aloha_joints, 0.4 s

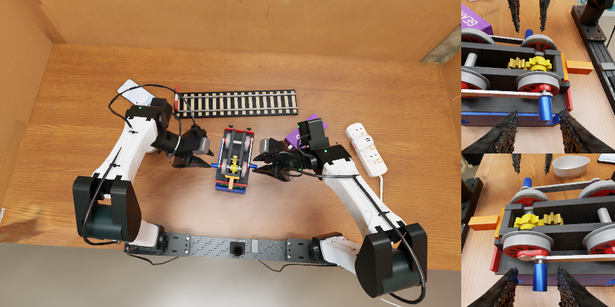R joints 16 81 50 -37 -55 -55, 237 -45 160, -2 84 -54, 99 -7 -14, 30. L joints -3 96 68 -76 55 96, 243 102 174, -18 -81 -56, -98 12 14, 32. Camera 28 31 901, 31 1 -95, 5 -100 1
[-0.046, 1.669, 1.181, -1.318, 0.955, 1.684, 0.34, 0.280, 1.407, 0.869, -0.649, -0.952, -0.967, 0.32]

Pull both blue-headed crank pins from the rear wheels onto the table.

[-0.085, 1.639, 1.102, -1.225, 0.974, 1.592, 0.33, 0.312, 1.413, 0.845, -0.587, -0.906, -0.878, 0.31]
